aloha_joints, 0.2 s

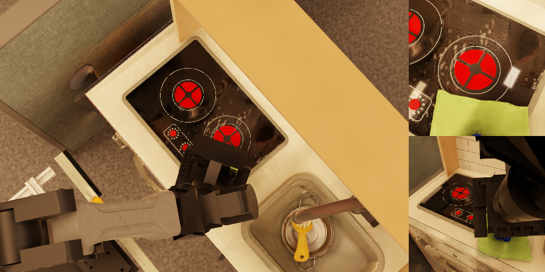R joints -31 82 35 -23 -31 -55, 244 -79 81, 51 29 -81, 49 -87 0, 67. Camera 162 -168 1344, 10 13 -99, 75 -66 -1
[-0.533, 1.433, 0.605, -0.398, -0.537, -0.953, 0.90]

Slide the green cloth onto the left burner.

[-0.467, 1.437, 0.587, -0.331, -0.497, -0.850, 0.90]
